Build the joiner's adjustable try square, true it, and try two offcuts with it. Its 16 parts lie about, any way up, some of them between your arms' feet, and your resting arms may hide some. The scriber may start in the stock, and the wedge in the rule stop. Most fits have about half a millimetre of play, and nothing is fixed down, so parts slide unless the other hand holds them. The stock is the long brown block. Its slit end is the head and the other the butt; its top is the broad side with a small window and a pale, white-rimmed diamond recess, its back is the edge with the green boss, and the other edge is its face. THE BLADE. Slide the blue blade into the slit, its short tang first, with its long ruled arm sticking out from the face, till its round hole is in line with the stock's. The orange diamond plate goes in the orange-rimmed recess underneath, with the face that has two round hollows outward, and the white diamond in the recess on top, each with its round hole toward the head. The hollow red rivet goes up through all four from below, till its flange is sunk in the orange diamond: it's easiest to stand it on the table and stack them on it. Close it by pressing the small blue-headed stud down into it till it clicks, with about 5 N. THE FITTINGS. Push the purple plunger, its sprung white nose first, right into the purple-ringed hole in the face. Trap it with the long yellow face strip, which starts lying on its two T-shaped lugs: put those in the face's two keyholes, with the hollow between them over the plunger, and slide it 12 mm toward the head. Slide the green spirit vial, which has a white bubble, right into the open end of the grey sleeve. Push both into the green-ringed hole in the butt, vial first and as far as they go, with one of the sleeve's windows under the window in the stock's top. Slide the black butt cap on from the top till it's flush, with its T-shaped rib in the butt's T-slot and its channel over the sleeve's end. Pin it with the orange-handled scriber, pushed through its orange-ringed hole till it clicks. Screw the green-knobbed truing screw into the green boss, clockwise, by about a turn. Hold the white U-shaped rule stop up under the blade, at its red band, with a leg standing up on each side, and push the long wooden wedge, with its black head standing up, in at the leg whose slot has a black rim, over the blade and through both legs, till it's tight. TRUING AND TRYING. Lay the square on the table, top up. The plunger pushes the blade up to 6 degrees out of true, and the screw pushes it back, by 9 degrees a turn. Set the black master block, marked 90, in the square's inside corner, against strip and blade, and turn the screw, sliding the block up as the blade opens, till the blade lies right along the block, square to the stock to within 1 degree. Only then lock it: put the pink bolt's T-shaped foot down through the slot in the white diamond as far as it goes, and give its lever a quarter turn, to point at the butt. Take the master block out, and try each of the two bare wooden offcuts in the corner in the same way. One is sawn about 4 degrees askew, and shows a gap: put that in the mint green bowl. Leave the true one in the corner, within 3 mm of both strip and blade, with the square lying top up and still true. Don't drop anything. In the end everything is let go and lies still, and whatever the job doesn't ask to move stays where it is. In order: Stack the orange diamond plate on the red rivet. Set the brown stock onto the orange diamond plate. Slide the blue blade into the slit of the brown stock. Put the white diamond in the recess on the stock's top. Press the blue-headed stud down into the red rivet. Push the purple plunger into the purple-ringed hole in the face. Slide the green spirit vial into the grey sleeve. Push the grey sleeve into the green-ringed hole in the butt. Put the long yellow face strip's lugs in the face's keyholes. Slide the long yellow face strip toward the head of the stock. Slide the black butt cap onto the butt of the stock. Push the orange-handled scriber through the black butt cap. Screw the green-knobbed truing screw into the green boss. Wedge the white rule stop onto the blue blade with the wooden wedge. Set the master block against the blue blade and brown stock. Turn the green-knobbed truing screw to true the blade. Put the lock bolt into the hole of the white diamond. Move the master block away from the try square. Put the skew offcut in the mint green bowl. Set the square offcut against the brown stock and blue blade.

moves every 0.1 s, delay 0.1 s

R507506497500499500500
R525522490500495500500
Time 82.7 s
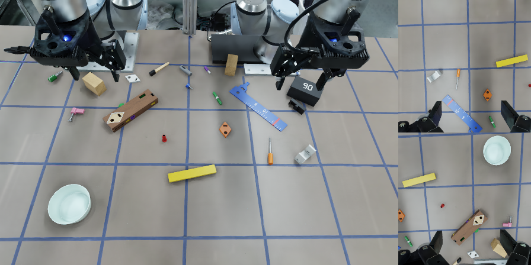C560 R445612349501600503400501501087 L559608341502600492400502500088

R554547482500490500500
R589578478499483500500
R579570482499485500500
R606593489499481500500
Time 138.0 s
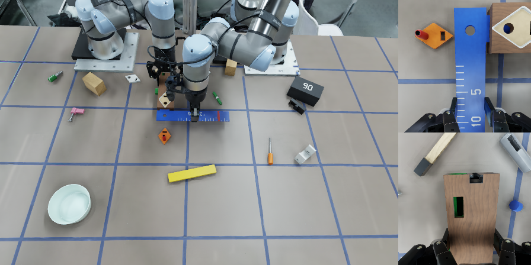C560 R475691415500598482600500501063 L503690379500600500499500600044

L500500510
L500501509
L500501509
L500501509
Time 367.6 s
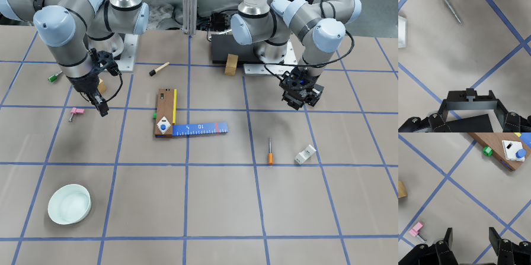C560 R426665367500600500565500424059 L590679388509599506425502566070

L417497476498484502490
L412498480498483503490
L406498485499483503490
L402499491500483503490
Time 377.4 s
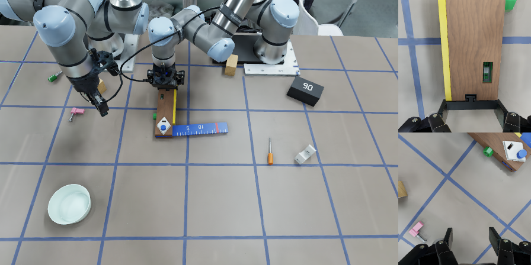C560 R426665367500600500565500424059 L475698417500599513400500499070

hold
L500500500
hold
L500499500
L501498500
L501497499
L501496499
L501496498
L500496498
L500496497
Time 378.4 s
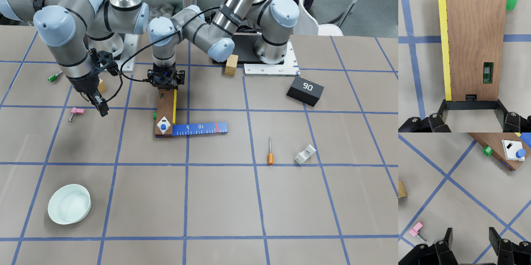C560 R426665367500600500565500424059 L476698418500599514400500499070

L499496497
L499497497499500500517
L499497497499500500517
L500498498499500500517
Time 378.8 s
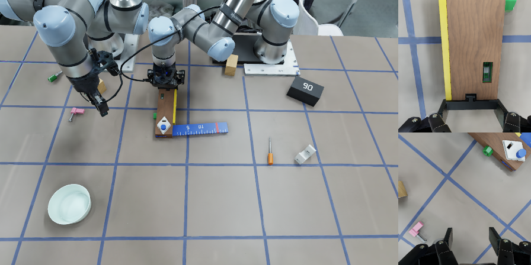C560 R426665367500600500565500424059 L476698417500599514400500499070

L500499499500500500517
L500488500500500500514
L500476501
L500465501
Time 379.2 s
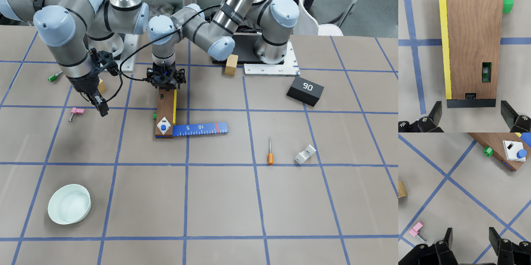C560 R426665367500600500565500424059 L475696417500599513400500499087

L500457501
L500465501
L500475501
L500486501
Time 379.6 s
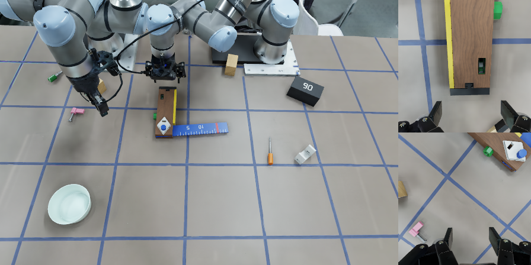C560 R426665367500600500565500424059 L475687417500599513400500499087

L500494502
L500498502
hold
hold
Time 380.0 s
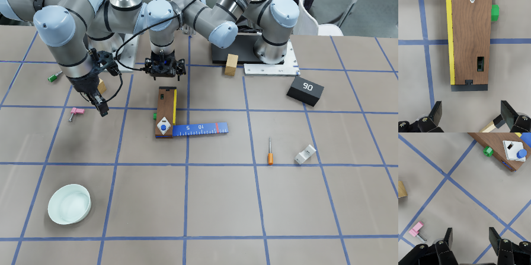C560 R426665367500600500565500424059 L475685417500599513400500499087

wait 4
L503501495
L510502480
L521504458500501500500
L536506432500502500500
L554508407500504499500
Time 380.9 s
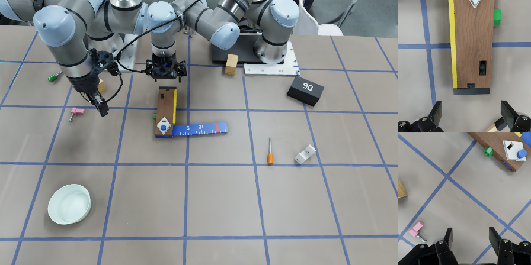C560 R426665367500600500565500424059 L478685411500599513400500500087

L574509388500505499500
L563508409500504499500
L580509402500504499500
L598510398501505499500
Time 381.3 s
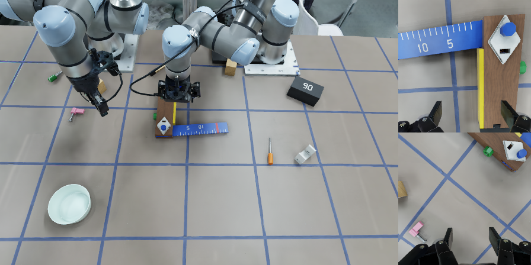C560 R426665367500600500565500424059 L491687390501599513400501503087

L582508418501504500500
L601509413501504500500
L617510414502505500500
L597509433502504500500
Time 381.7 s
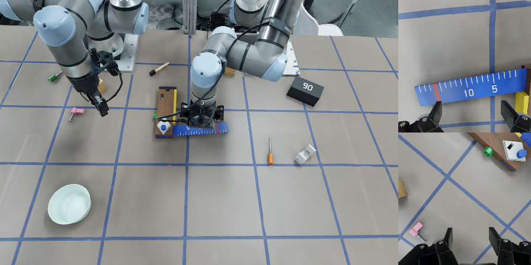C560 R426665367500600500565500424059 L512689368502599514400501507087

L612510434502504500500
L620510440503504500500
L597508454502503500500
L603508459502503500500
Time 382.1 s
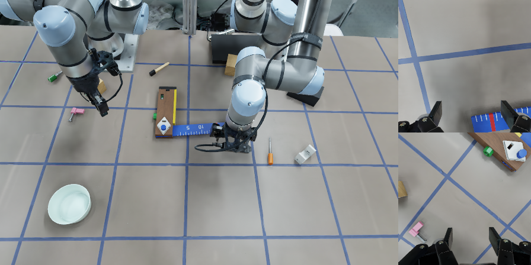C560 R426665367500600500565500424059 L538691351502599516401501510087

L599508467502503501500
L594507473502503501500
L577506480502503501500
L553504487
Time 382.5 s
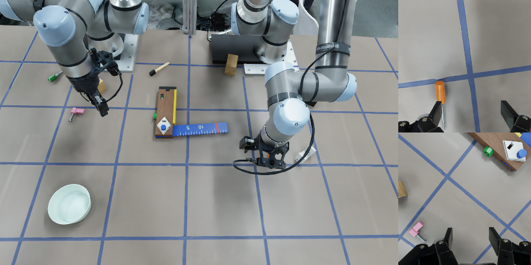C560 R426665367500600500565500424059 L561693342502599517401500513087

L532502493
L517501496
L509501498
L505501499
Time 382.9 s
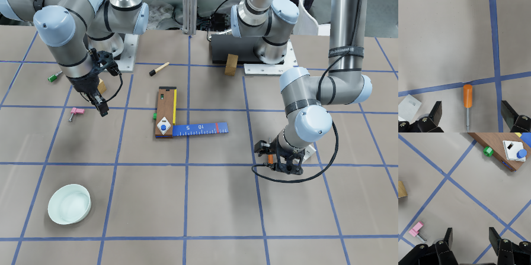C560 R426665367500600500565500424059 L571694340502598518401499514087

L503501499
L502500499
hold
hold
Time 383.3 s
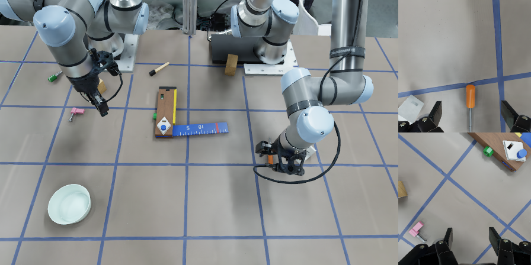C560 R426665367500600500565500424059 L572694339502598518401499515087

hold
hold
L499502500500500500460
L499505500500500500460
L499505500499500500460
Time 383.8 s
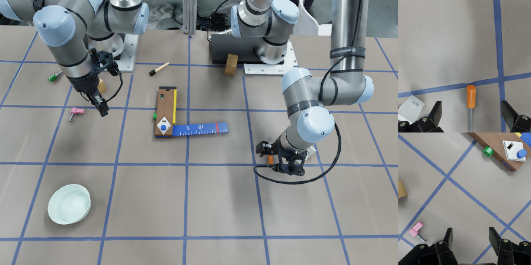C560 R426665367500600500565500424059 L572694339502598518401499514087

L499506500
L499507501499500499464
L498507501499500499479
L498506501500500499488
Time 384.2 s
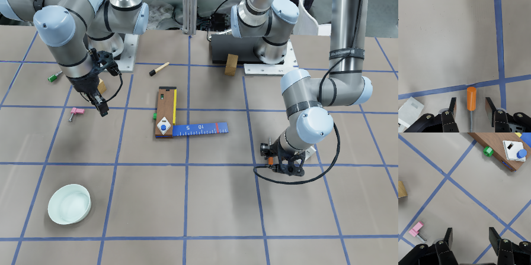C560 R426665367500600500565500424059 L572695339502598517401500514047

L498506501500500500488
L499506501
L499506501
L499505501
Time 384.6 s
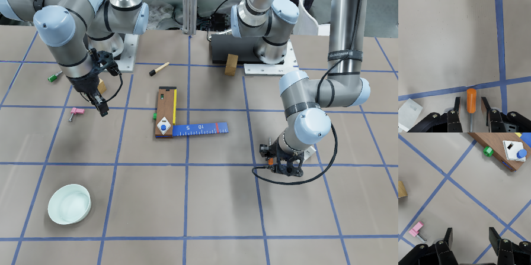C560 R426665367500600500565500424059 L572697339503598517401500514035

L499505501
L499504501
L499504501
L499504502
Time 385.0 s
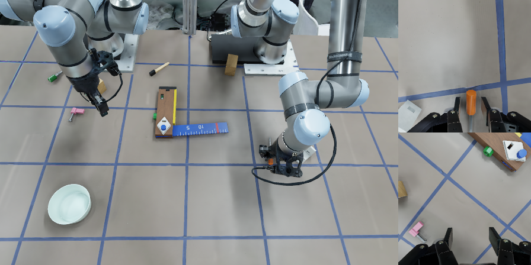C560 R426665367500600500565500424059 L571698339502598517401500514035

L499504502
L499505502
L499505502
L500504502
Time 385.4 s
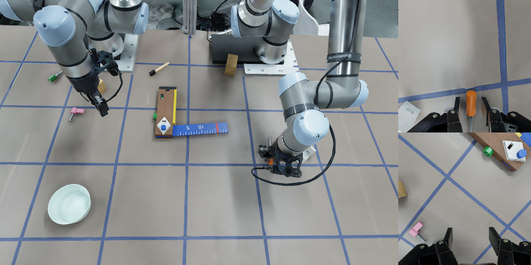C560 R426665367500600500565500424059 L571698339502598517401500514035

L500504501
L500503501
L500503501
L499502501
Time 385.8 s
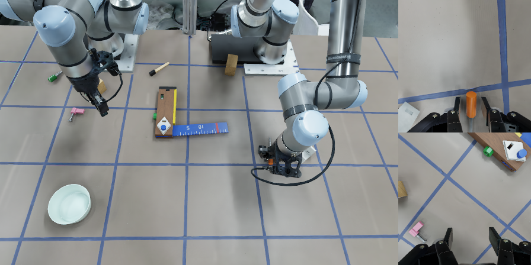C560 R426665367500600500565500424059 L571699339502598517401500514035

L499502501
L499502501
L499501501
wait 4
L500500500500500500465
L500500500500500500465
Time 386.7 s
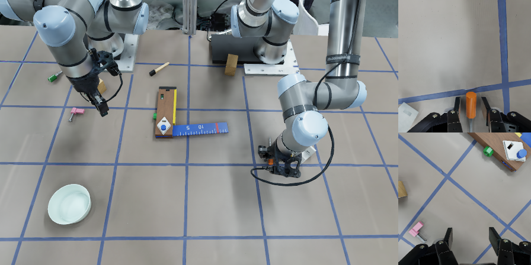C560 R426665367500600500565500424059 L571700339502598517401500514035

L500500500500500499465
hold
L500500500500500500481
L501500500500500500486
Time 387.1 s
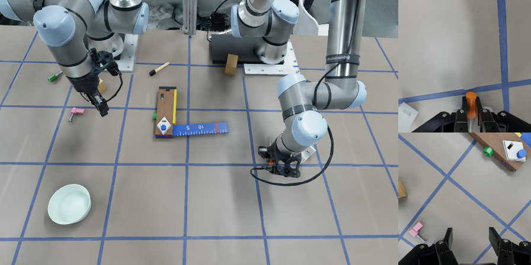C560 R426665367500600500565500424059 L571700339503598517401500514015

L501500500500500500486
L501500500500500500486
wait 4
L500485500
L500470500
L499455500
L500444498
L500455499
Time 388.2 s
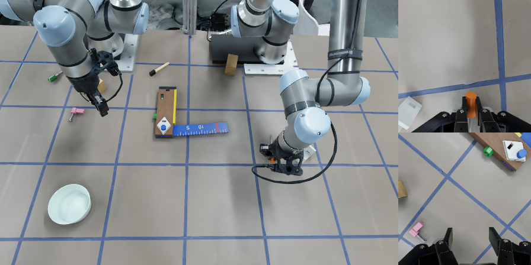C560 R426665367500600500565500424059 L571693340503598518401500514014

L499467499
L499480499
L499489499
L499494499
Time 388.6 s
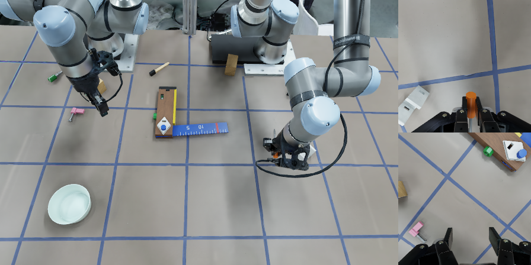C560 R426665367500600500565500424059 L571686340503598518401500514014

L500496499
L500497499
hold
hold
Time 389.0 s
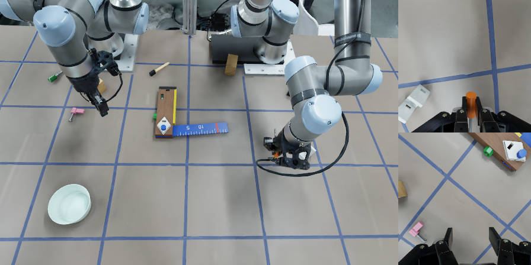C560 R426665367500600500565500424059 L571685339503598518401500514014

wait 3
L494501502500502500490
L480500509499509500490
L458498519499519500490
L433496534499531500490
